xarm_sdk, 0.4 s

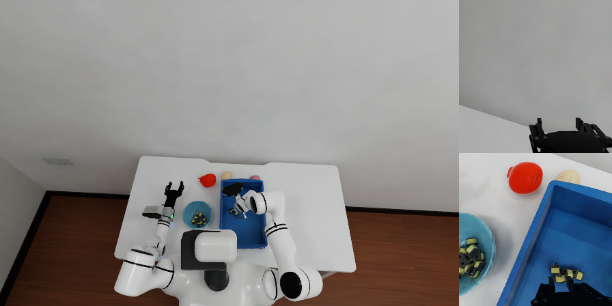R 389 -38 75, 23 13 -96, 47 -88 -1, 25. L 473 277 153, 100 -7 -6, -4 -93 36, 62. Camera -112 -36 1417, 53 4 -84, 8 -100 1
right.set_servo_cartesian([388.9, -37.9, 75.2, -179.5, -15.5, 27.6])
right.set_gripper_position(346)
left.set_servo_cartesian([473.2, 277.3, 153.3, 99.5, -68.4, 77.4])
left.set_gripper_position(850)

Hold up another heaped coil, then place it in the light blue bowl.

right.set_servo_cartesian([388.6, -37.8, 71.9, -179.8, -15.4, 26.7])
right.set_gripper_position(357)
